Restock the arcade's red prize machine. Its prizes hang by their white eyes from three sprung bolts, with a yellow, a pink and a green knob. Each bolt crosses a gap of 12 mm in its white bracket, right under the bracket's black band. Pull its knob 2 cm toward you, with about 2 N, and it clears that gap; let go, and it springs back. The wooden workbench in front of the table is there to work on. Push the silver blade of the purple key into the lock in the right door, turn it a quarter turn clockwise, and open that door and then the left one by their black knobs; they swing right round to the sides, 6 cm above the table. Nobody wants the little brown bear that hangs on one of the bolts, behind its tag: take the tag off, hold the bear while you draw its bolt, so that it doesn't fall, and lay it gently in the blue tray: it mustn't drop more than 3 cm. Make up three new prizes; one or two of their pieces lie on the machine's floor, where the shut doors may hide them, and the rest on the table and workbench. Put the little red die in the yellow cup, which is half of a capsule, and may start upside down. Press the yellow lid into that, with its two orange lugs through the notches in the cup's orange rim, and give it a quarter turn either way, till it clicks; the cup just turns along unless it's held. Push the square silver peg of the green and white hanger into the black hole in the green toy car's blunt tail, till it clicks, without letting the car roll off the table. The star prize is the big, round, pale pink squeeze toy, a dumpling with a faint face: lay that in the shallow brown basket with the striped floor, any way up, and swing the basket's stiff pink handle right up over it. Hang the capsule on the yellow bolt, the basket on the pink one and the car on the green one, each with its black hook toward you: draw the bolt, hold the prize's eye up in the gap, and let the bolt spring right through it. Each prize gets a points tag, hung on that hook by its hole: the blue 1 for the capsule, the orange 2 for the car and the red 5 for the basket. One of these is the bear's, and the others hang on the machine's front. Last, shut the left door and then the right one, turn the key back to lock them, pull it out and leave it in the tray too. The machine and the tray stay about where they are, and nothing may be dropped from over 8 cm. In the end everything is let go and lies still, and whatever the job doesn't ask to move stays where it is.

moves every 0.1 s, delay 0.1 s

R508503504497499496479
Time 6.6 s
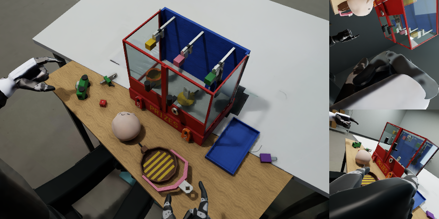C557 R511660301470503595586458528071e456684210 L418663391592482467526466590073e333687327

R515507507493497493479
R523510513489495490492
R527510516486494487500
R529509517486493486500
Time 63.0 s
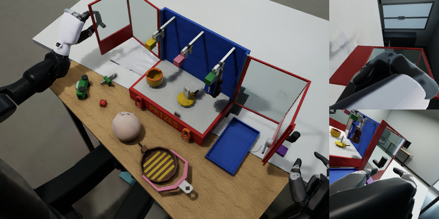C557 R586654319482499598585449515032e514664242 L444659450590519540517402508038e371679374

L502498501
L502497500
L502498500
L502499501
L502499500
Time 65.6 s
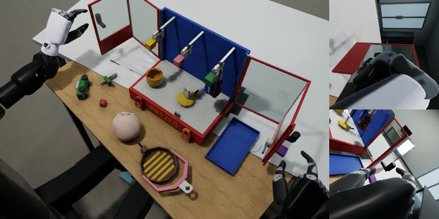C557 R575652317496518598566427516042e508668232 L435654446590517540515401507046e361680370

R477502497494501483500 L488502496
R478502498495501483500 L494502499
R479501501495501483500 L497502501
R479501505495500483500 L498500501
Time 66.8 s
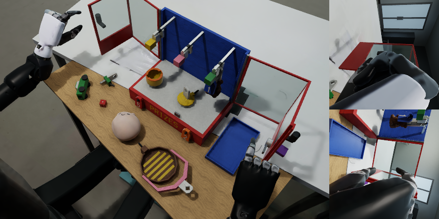C557 R553654326522538590498408540042e506668227 L431655444590518540516402508046e357681368

R484497521495498483500e511492508
R484497521494498481500
R487495520496499481500
R485497521496499482500
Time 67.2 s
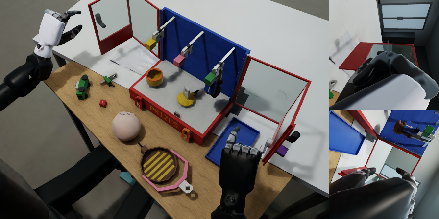C557 R547655334531539587474416547042e509666230 L431655444590518540516402508047e357681368

R485497521496499483500
R484497522496499483500
R485497522495499482500
R484497522495499482500
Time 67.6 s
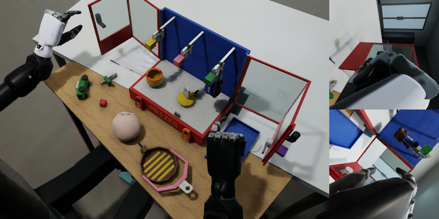C557 R541655341541536584453430553042e511665235 L430655444590518540516402508047e357681368

R485497522496500482500
R485497522496499482500
R485498522496499483500
R486497521496499483500
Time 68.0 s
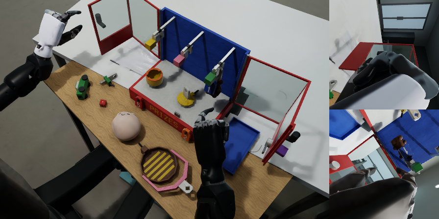C557 R535656349550531581437449558042e513664240 L430655444590518540516402508047e357681368

R486497521496499482500
R486497521497500482500
R487496521497500482500
R487497521496499482500
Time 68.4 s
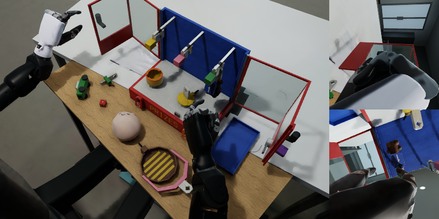C557 R531656356558522579427471562042e515662245 L430655444590518540516402508047e357681368

R490497520496500482500
R492497520496500482500
R498498520497500487500
R504499519498500492500
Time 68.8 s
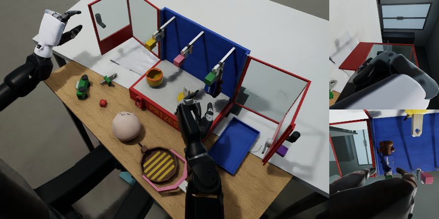C557 R527656363562511578422494563042e517660251 L430655444590518540516402508047e357681368

R504499513499501496500
R504499511
R505500511
R507501510
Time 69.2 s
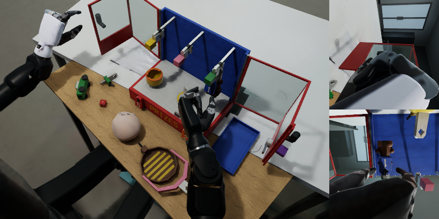C557 R529656368563509577423499564043e517658256 L430655444590518540516402508047e357681368

R504500509
R504500508
R503500507
R503500507
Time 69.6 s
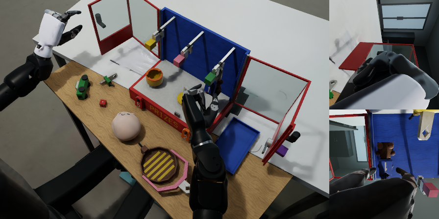C557 R532657371563509577423499564043e517658260 L430655444590518540516402508047e357681368

R504500508
R502500506
R500499504
R499499502
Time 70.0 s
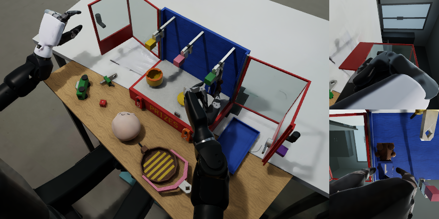C557 R533657373563509577423499564043e517657262 L430655444590518540516402508047e357681368

hold
hold
R499500501500499500460
R499500501500499500460
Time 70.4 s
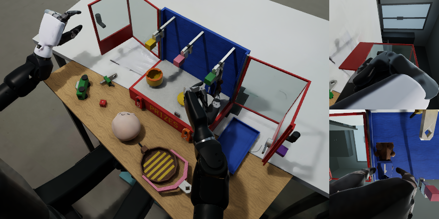C557 R533657373563509577423500563036e517657262 L430655444590518540516402508047e357681368

R500500500500500500476
R500500500500500500476
R500500500500500500476
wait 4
R498497497
R495494494
R492494490
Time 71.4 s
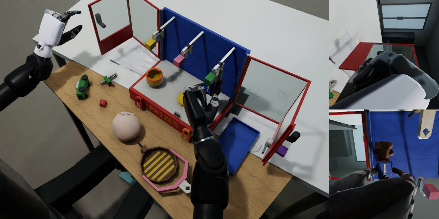C557 R532655373562508578422499563029e517657262 L430655444590518540516402508047e357681368

R493495486
R489498480
R484499476
R488503476499503505490
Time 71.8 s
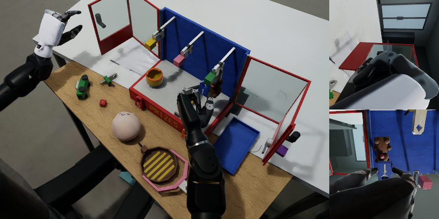C557 R527654368562509578422499563029e518658256 L430655444590518540516402508047e357681368

R495509478497505510490
R502513479495508514490
R504515479494509516490
R505515480495509516490
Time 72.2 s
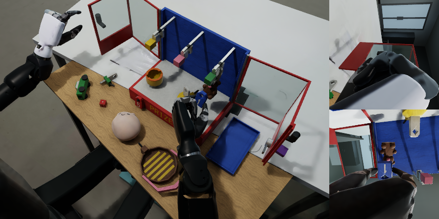C557 R525656361566522572428490569029e517660249 L430655444590518540516402508047e357681368

R507515480495509515490
R508516480494510515490
R508515480494510515490
R507515481495510515490
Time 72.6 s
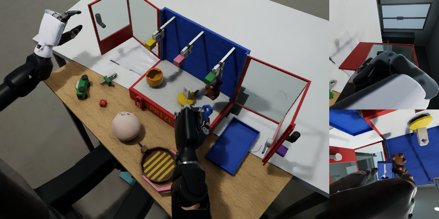C557 R528662354567542561442480579029e515662244 L430655444590518540516402508047e357681368

R508515481495510515490e501497488
R507516480494510515490e503495489
R509514480494510514490
R508512481495509514490
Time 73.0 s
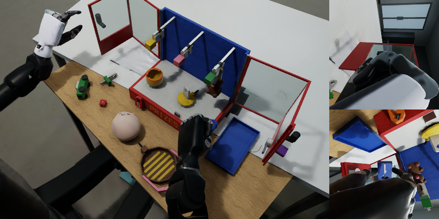C557 R530668347563562547459475587029e514663240 L430655444590518540516402508047e357681368

R508512480495510515490
R509512480494511515490
R509512480495510514490
R509512481495510514490
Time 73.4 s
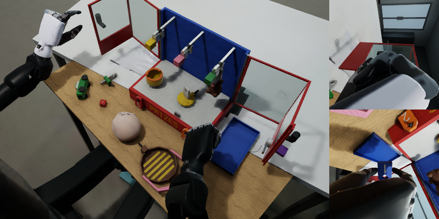C557 R533674340552578534477475594029e514663238 L430655444590518540516402508047e357681368

R509513479494511515490
R508512480494511514490
R508511480495510514490
R507511481495510514490
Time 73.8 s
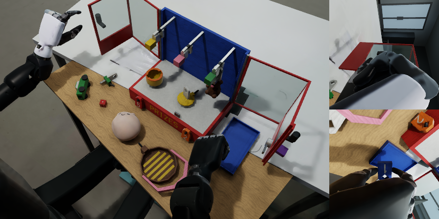C557 R535680332537590521495480598029e514663236 L430655444590518540516402508047e357681368

R509512480494511514490
R508513481494511515490
R508513481494511514490
R508514483495511514490
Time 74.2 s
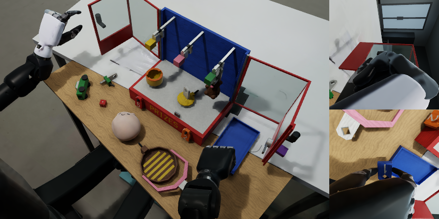C557 R537685325518598509513488599029e514662235 L430655444590518540516402508047e357681368

R507514484495511514490
R506518488496509510490
R504518494498505505490
R501514496499502503490
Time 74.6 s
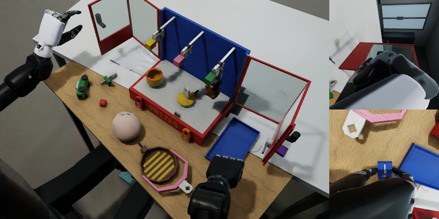C557 R539691320503600502526497596029e514662235 L430655444590518540516402508047e357681368

R499513498
R499512499
R499512499
R500511499
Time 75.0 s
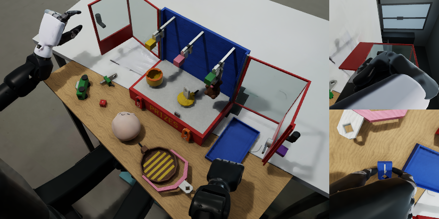C557 R539696320501600502528498596029e512664235 L430655444590518540516402508047e357681368

R500508499
R500507499
R500507499
R500509499
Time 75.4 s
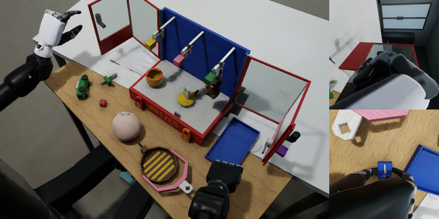C557 R539698320501600502528498596029e511665235 L430655444590518540516402508047e357681368

R500507499
R500504499
Re496504502
Re497504502
